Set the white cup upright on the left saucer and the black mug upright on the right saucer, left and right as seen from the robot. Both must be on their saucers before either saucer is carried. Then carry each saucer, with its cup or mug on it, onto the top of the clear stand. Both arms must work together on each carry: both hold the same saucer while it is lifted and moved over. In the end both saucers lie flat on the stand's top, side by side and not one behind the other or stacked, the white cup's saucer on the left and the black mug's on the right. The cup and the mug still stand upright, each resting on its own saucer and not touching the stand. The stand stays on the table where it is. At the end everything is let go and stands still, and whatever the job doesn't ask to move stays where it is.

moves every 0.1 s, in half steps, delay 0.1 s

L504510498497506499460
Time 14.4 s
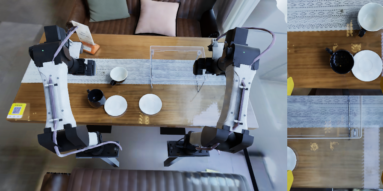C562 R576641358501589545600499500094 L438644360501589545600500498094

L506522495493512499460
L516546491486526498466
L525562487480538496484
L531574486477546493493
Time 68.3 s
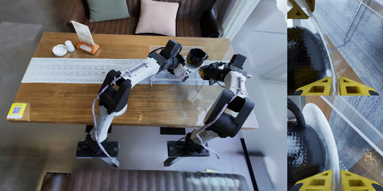C562 R582675383453560564527579445006 L563676391569563536444578472005

R497516508504492489495 L502528490498512501496
R496516506503492488495 L501528488498512501496
R496512506503492488495 L501524488498512501496
R495510504503492488495 L501522488498512501496
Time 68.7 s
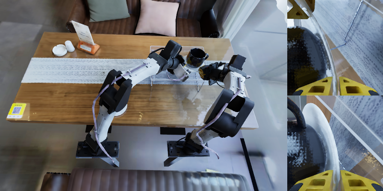C562 R583676383453560565527580446006 L563677391569562537444578473005

R495510504503492488495 L501522488496512502496
R495510504503492488495 L501522487496512502496
R495508504503492488495 L501520487496512502496
R495510504501492488495 L501520487496512502496
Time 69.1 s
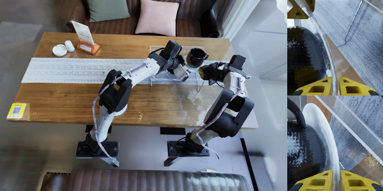C562 R582677384453560565527580446006 L563677392569562537444578473005

R495508504501492488495 L501520487496512502496
R497508503501492488495 L502520486496512502496
R499508503502494490495 L502520486496510502496
R499508503500494491495 L505518487496508502496
R500508500499496494495 L504516489499506503496
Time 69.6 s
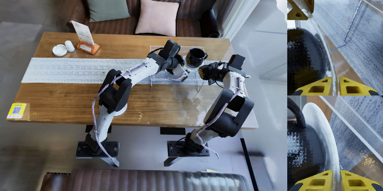C562 R582677384454560565530580448006 L562677392571562535444579474005

R501506502 L503514492
R501506502 L503512492
L502510495
L502508495
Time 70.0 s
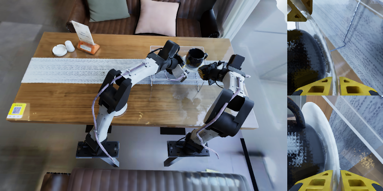C562 R582677384454560565533580450006 L562678391571562534443579475005

L502508495
L502508495
L502508495
L502508495
L502506495
L502506495
L502506495
L502506495
L502506495
L503506497
L503506497
L503504497
L503504497
L501504497
L503504497
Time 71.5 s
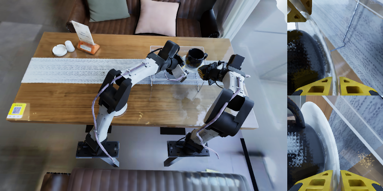C562 R582677384454561565535579450006 L562678391571562534443579476005

L501504497
L501504497
L501504497
R500500500497504503495 L501504497
R500500500497504503495 L501504497
R500500500497504503495 L501502497
R500500500497504503495
R500500500497504503495
R500500500497504503495
R500500500497504503514 L502500499498500501514
R502498499497504503510 L501500497498500501511
R504494498497506508506 L499488503501500497507
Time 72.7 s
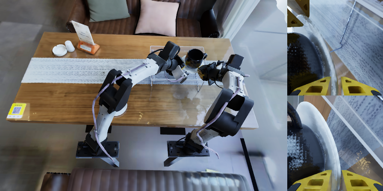C562 R581678384454562564538578451013 L563679390570563532442578476012

R510494493494512511500 L487492510
R513492490494512511500 L480488514
R514490487496510511500 L477486513
R518482481496510511500 L468480508
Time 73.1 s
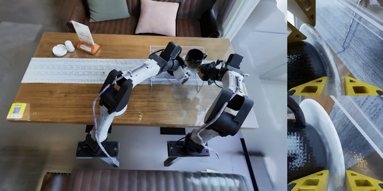C562 R581678384454562564539578452016 L564679389571563532441578477016

R522474475498510510500 L460472505
R531458471501510506500 L449456503499492498500
R537442466503510503500 L442438507501490497500
R535432465512502492500 L427428509493482494500
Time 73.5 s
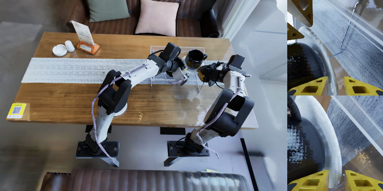C562 R581677380451563560536578448015 L562679385571564528440576477015

R526426466519494483500 L416416514489474490500
R512422473531484471500 L407414513479464483500
R501424473537480466500 L399410519475456478500
R490436467538476463500 L394406522472450477500
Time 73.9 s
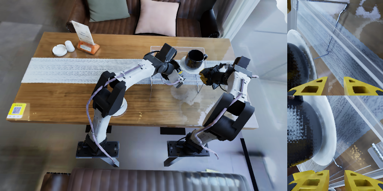C562 R581673374451565558545576453015 L554679379567570523439570464015

R479452459534474463500 L396406518470448476500
R466472454528474465500 L398406517471448474500
R459482453526474466500 L398408517471448474500
R452488452526472466500 L397414514470448476500
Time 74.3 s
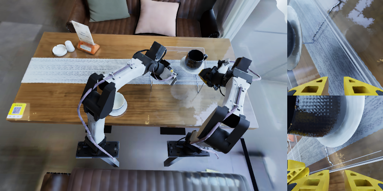C562 R577667368455565561566570474015 L541677376565573520450561439015

R450490452526472466500 L396420512470450476500
R447492456526474466500 L397424509471450476500
R445494457526474466500 L397426509471450476500
R446498459526474466500 L396430508472450477500
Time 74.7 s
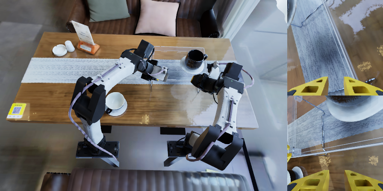C562 R567668360456566561582558497015 L528675373564575516466547418015

R444502459525476467500 L398434507472452477500
R445506461525478467500 L397440505473452479500
R445508461523478468500 L398444502473452479500
R446512463524480470500 L398448502473452479500
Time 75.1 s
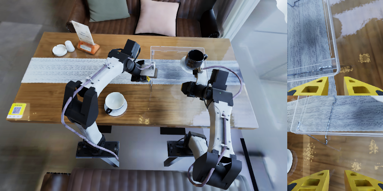C562 R555669353457567560590539521015 L514675370564576512485527405015

R447516465524482470500 L398450502474454481500
R448518467522484470500 L399454500474454481500
R451518469522486470500 L401458499477456482500
R454518475524490470500 L401462499477456484500
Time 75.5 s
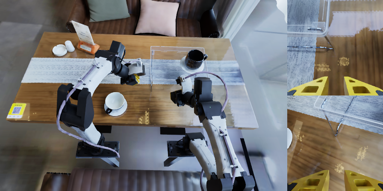C562 R542672346456567560587517545015 L500676367565576506505504400015

R456522476522492470500 L403464500477456484500
R459522481523496472500 L403470500478456486500
R461522487523498474500 L403474500478458486500
R462522489525498473500 L405482499479458488500
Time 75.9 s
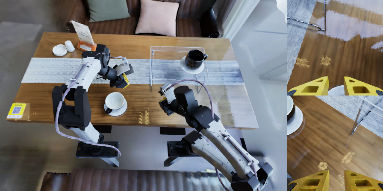C562 R528676338456568559576493564015 L487678363568573501523481405015

R461524491523498474500 L406490501478460490500
R462524493523498474500 L405502499476460491500
R461524496524496476500 L406510501474462492500
R459524497526492475500 L406514501475462494500
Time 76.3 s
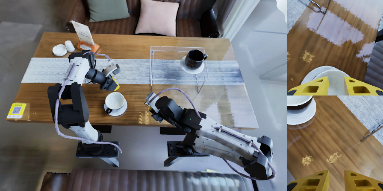C562 R517681334460569561562471573015 L474680360572570498538459417015

R456524496526490475500 L408518500476464495500
R456524496526486475500 L411520497477464497500
R456524496524486476500 L412524494475464498500
R457522497524484476500 L413530493473464499500
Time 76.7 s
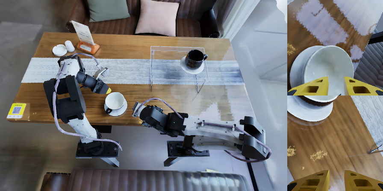C562 R507688330463568564543451576015 L463686357576565495548440436015

R454522496524482476500 L413534493472464502500
R452516500524480476500 L418538489469464503500
R450514501524480476500 L421540485467464504500
R444508503523480479500 L425544485462462504500
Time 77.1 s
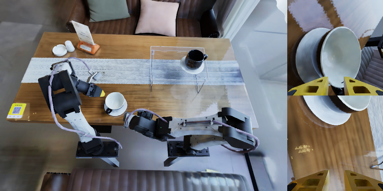C562 R499696327467568566518436575015 L454693355580560495553427457015

R438500504523478483500 L429548484460462505500
R435494507524478485500 L439550486460464505500
R438496508523476483500 L446554487464464508500
R439500510524476480500 L460556494475472509500
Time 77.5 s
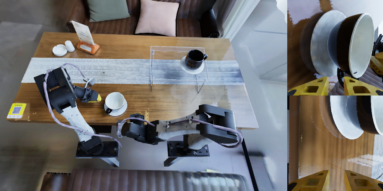C562 R491703325467566568492427568015 L449702351583556493554418483015

R443500510522478481500 L472550497483476510500
R455492512516486491500 L475532503492482510500
R464490516511492500500 L472514506496486511500
R465488520507498506500 L470504511500488511500
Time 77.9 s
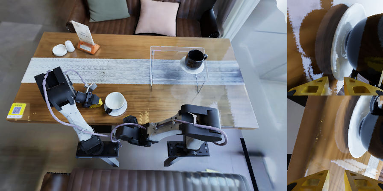C562 R485707325467565569469424557015 L449710349583555493555416496015

R468494521505500506500 L468504512503490512500
R470492522504502509500 L470504511505490511500
R472488521503504512500 L470504511505490511500
R475486522499506513500 L471502513504490509500
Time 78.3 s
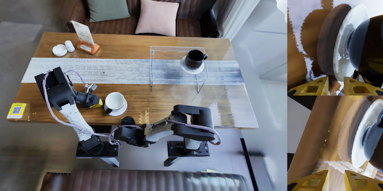C562 R483711325466564569462423552015 L449711349583555493555417497015

R478488523498508516500 L469500514504492509500
R476488524499510518500 L469498514505492511500
R479490527497512517500 L469496514507492510500
R484486527497512517500 L467496515507492510500
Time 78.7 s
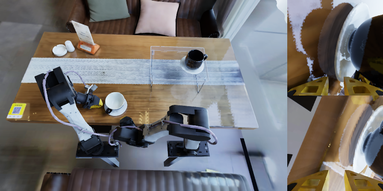C562 R481713325465563570460423550015 L449712349583555493555416498015

R483480525496512520500 L472496515507492510500
R484478523496512520500 L473494514507494510500
R485480520495512518500 L481492511506496508500
R485480520495512518500 L486490508505498506500
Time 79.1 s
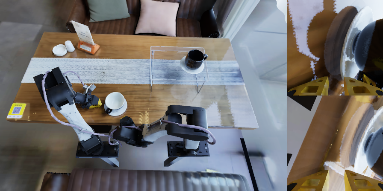C562 R481713326466563570460423549015 L447712350582557495557418500015

R485480520495512518500 L492492506504500505500
R485482516497510517500 L497496503
R489486509497508512500
R494490505497504508500
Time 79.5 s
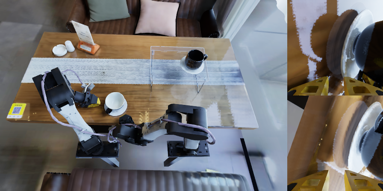C562 R480711328465562571465422551015 L446711351581559497559419498015

R496494502
hold
hold
hold
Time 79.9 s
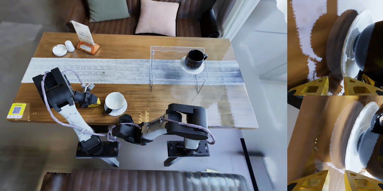C562 R479711328465562570468421553015 L446711351581559497559419498015

hold
hold
hold
hold
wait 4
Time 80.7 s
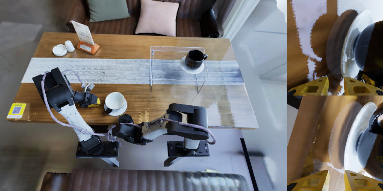C562 R479711328464561570469421553015 L446711351581559497559419498015

hold
R499504503 L503506501
R498508505 L506510499
R496514511 L512518497
R493522514 L519522494
R491526519 L530520489493500494500
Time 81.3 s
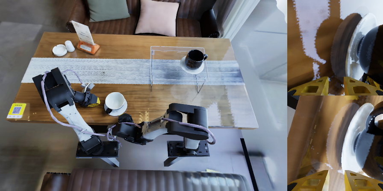C562 R478710329463561571470420553015 L445713352579561499561421496015

R492530521499498494500 L538516487492500493500
R491524524499498494500 L541510488492498493500
R490520522499498494500 L540508486492498493500
R492520517499498494500 L537508485493500494500
